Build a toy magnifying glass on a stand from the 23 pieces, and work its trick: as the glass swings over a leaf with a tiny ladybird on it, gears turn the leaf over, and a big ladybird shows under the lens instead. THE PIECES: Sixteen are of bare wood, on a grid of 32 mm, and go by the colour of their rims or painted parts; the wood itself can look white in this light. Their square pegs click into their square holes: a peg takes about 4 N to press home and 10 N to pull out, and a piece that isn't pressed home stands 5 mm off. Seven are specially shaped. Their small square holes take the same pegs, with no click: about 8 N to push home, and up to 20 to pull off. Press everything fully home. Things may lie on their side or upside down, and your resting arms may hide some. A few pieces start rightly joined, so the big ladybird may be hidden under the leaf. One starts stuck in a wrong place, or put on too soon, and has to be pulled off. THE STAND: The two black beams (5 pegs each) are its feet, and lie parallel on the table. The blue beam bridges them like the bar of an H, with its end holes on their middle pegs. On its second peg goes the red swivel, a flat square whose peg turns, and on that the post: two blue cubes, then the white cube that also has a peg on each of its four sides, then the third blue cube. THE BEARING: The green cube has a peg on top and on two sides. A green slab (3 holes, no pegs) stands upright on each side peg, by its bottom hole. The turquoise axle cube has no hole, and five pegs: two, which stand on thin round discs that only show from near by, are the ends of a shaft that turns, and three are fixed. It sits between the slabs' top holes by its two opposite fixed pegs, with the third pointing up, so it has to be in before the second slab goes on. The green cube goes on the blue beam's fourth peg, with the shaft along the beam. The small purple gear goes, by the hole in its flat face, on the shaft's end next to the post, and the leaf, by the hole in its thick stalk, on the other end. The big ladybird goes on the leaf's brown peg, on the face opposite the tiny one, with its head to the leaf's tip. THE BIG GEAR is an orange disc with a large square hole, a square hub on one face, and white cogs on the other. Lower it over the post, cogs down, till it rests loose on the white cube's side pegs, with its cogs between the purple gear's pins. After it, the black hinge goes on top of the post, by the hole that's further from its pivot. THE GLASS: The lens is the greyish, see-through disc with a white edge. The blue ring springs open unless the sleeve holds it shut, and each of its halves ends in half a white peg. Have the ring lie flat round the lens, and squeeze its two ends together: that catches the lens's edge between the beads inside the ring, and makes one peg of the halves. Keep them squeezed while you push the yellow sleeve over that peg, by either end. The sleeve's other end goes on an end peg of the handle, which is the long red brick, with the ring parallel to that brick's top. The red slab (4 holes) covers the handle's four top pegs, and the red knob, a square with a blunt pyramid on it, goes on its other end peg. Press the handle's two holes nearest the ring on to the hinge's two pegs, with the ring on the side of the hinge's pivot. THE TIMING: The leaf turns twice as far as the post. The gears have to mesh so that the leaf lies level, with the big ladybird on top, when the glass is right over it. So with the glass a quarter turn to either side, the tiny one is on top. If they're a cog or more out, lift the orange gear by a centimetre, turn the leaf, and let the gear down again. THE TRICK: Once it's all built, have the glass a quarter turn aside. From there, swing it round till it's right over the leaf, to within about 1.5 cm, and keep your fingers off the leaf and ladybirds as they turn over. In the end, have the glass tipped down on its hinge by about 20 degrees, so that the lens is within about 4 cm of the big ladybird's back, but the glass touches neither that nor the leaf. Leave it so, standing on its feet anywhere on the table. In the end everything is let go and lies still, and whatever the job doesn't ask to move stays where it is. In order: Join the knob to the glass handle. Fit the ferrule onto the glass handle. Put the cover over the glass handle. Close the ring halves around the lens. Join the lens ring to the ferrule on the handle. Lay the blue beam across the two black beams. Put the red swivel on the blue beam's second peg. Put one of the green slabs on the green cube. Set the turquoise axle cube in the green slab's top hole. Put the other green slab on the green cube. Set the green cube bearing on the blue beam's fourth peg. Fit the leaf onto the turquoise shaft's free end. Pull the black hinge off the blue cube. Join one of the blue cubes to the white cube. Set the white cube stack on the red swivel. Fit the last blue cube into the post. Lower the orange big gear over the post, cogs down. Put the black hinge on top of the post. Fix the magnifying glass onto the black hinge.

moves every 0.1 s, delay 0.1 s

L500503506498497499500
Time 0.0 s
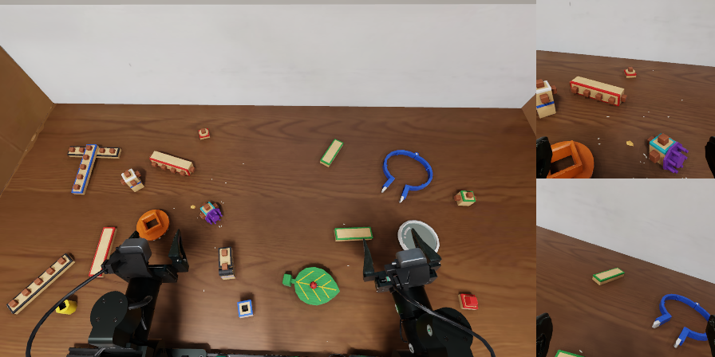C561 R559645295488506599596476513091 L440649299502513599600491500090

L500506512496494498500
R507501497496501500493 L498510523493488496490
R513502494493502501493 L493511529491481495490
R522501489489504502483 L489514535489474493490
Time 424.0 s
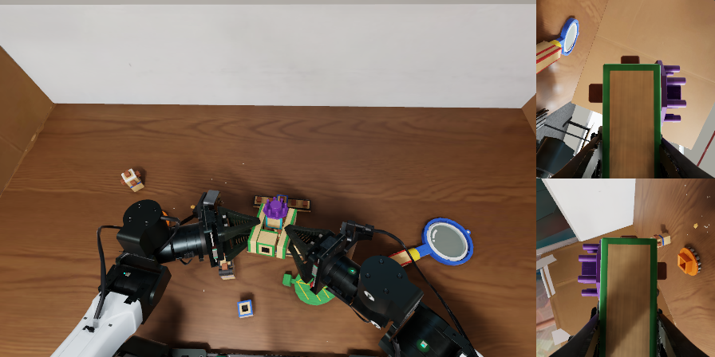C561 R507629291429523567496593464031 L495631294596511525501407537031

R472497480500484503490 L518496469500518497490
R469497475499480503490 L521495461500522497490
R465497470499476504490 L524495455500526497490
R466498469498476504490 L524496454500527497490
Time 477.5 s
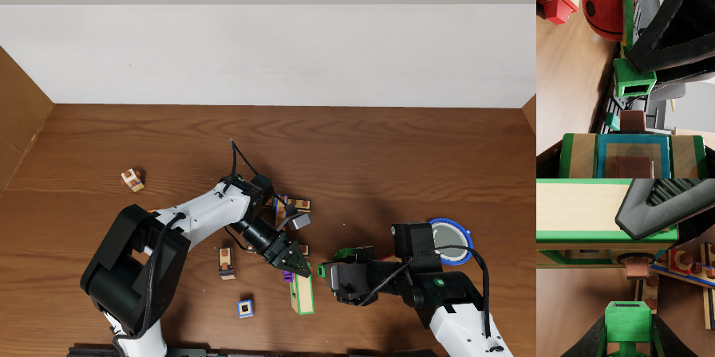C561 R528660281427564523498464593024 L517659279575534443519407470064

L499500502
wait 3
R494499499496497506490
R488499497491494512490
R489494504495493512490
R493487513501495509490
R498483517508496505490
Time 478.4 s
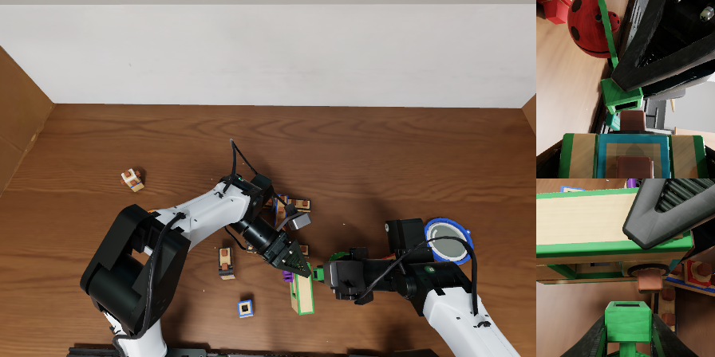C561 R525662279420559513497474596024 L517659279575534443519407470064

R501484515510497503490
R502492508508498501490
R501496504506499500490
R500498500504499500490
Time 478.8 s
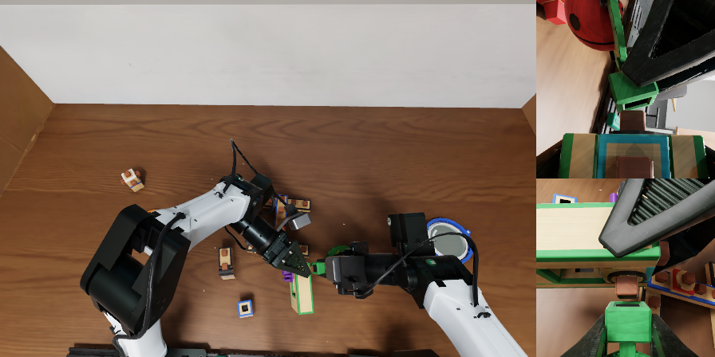C561 R525659282418556515496469595024 L517659279575534443519407469064

R499500497
R498501497
R498502497
R497501497
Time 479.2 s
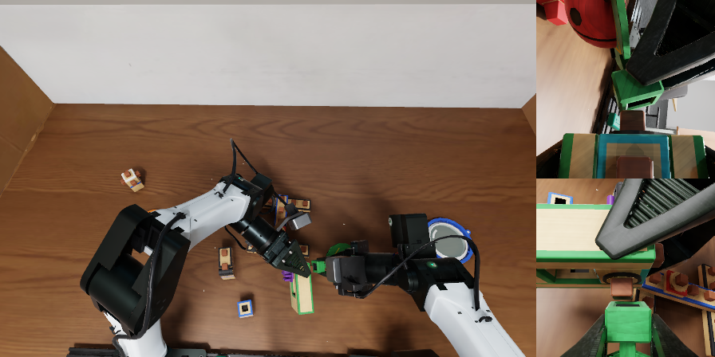C561 R525659283418555517496465594024 L517659279574534443519407469064

R498501496
R498501496
R498501497
R498501497
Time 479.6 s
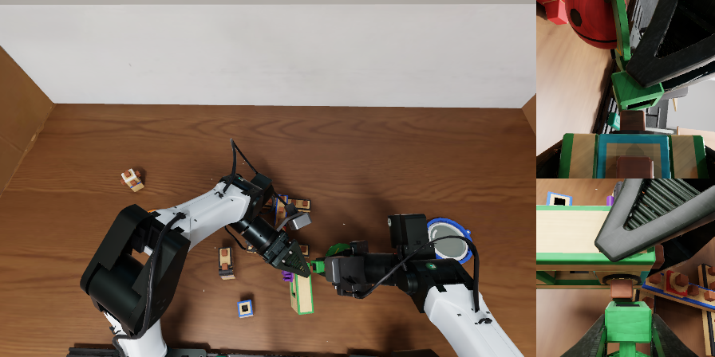C561 R525659282419555517496466594024 L517660279574534443519407469064

R498501497
R498501497
R499501497
R499501497
R498501497
R498501496
R499501497
R499501497
R499501497
R498501496
R498502496499498501490
R498503496497498503490
R498503497497498503490
R498503497497498503490
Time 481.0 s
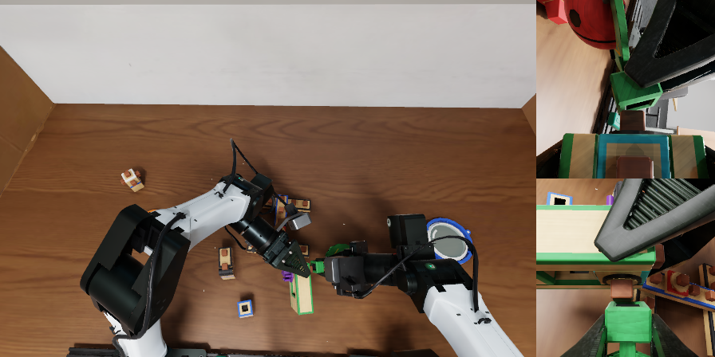C561 R524659282419555517496466594024 L517660279574535443519407469064

R498502497499498503490
R498501497
R498500496501498501490
R498499494503498500490
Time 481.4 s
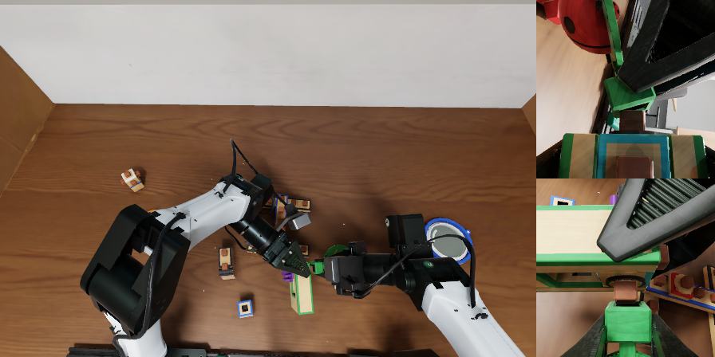C561 R524660282417554515496468595024 L517659279574534443519407469064

R497499495
R496499496
R496499496
R496499496
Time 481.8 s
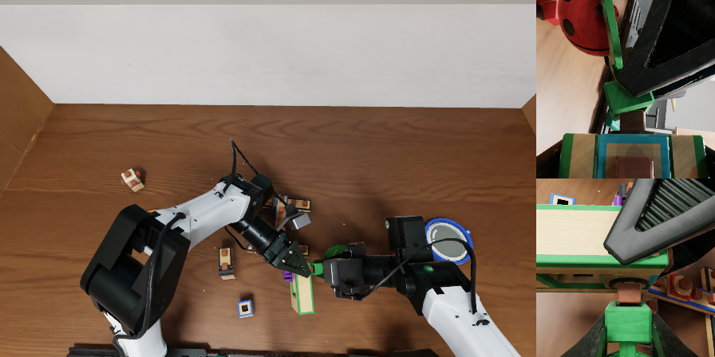C561 R524660282418555516495465594024 L517659279575534443518407469064

R496499496
R496499496
R496499496
R495499495
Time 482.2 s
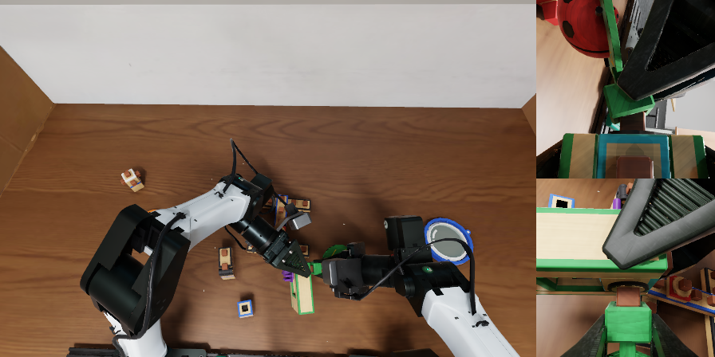C561 R523660282418555516495465594024 L517659279575533443518407469064

R496499496
R497500496
R497499496
R497499496
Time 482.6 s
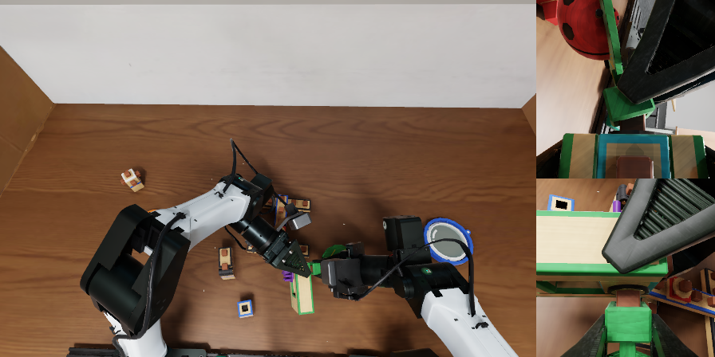C561 R523660282418555517495465593024 L517659279575534443518407469064

R497499496
R497499496
R497499496
R497499496
R498499496
R498498496
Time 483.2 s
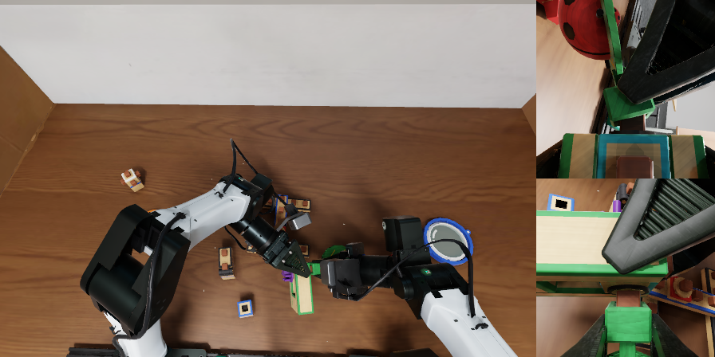C561 R523660282418555517495465594024 L517659279574534442519407469064

R498498497
R498498496
R498498497
R502495501
R506491505499499503490
R506489508500499503490
R505488510503498503490
R504489510505499502490 L498500502
R503490510505499501490 L498501502
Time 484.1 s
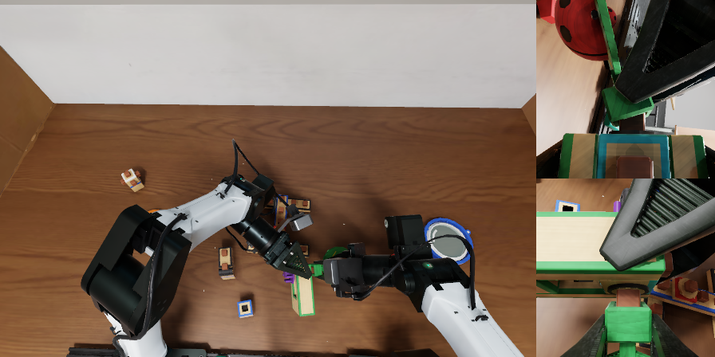C561 R523659281417554514495468595024 L518659278574533442518406469064

R502493506504500500490 L498502502
R502495503504500500490 L498502502
R502497501503500500490 L497502501
R502499498 L497502501
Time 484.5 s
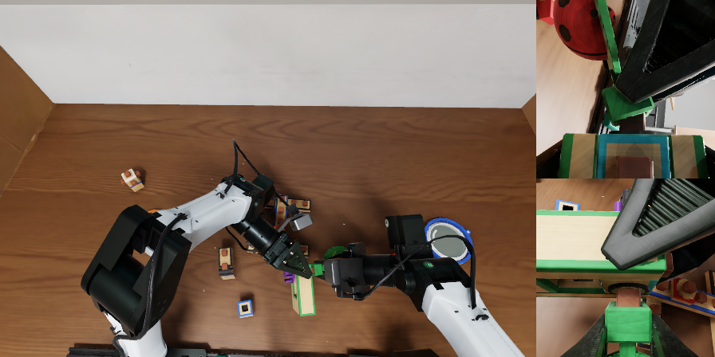C561 R524659281417554514494467594024 L518659278574533442517406470064

R501499498 L497503501
R499499498 L497503501
R499500498 L497503501
R498500498 L497503501
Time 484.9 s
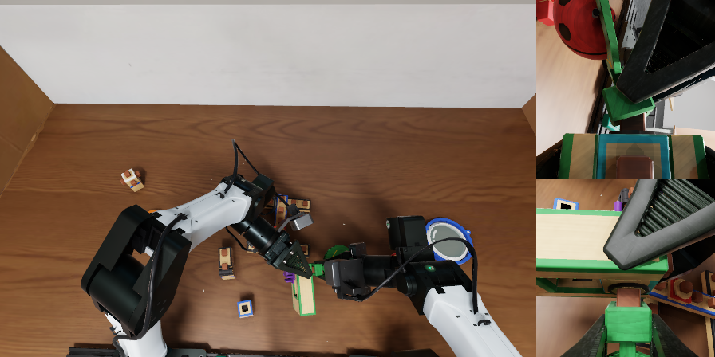C561 R524659281417554515495465594024 L518658278575532442517406470064

R498499498 L497503501
R498499498 L497503501
R498499498 L497502501
R497498498 L497502501
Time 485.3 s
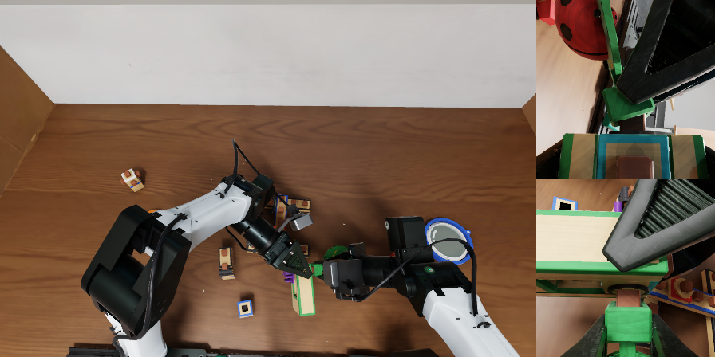C561 R523659281418554516495465594024 L518659278574533442518406470064

R496498498 L498502501
R496498497 L498502501
R496498497 L498502500
R497497497 L499501500
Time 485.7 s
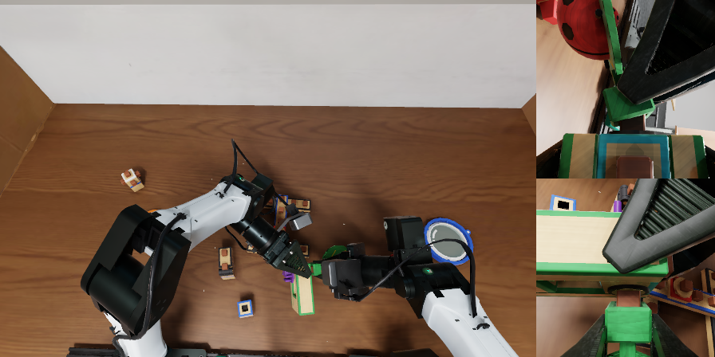C561 R523659281418555516495465594024 L518659278574534442518407469064

R497497497
R497497497
R497497497
R497497497
R497497497
R497497497
R497497497
R497497497
R497497497
R497497497
R498497497
R503500499499500502490
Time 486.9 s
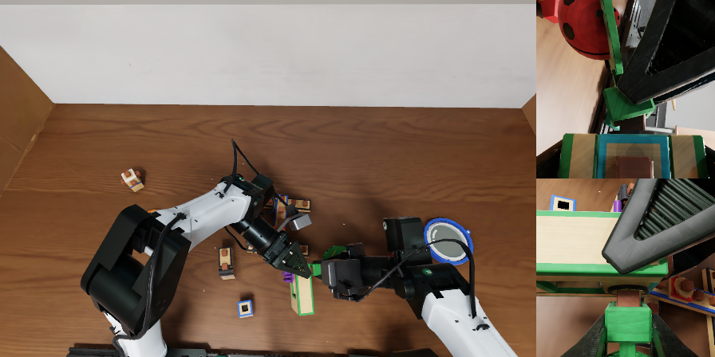C561 R523660281418555516495465594024 L518659278574534442519407469064

R506503500
R509504501498500502490
R510501504500499504490
R511498507502498506490 L499502500
R510498506504498506490 L498502502
